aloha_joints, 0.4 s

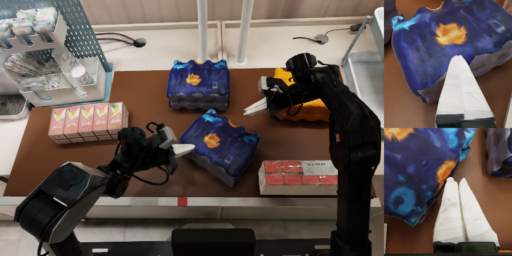R joints 7 136 -112 53 52 -72, 423 -129 170, 5 80 -60, 100 -7 0, 0. L joints -29 109 -34 -49 -35 13, 310 48 174, 38 -84 -39, -91 -41 1, 0. Camera -23 3 908, 47 4 -88, -1 -100 -6
[-0.509, 1.902, -0.585, -0.850, -0.603, 0.231, 0.00, 0.126, 2.368, -1.963, 0.934, 0.911, -1.256, 0.00]

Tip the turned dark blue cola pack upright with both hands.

[-0.346, 2.209, -0.929, -0.946, -0.706, 0.179, 0.00, 0.126, 2.368, -1.963, 0.934, 0.911, -1.256, 0.00]
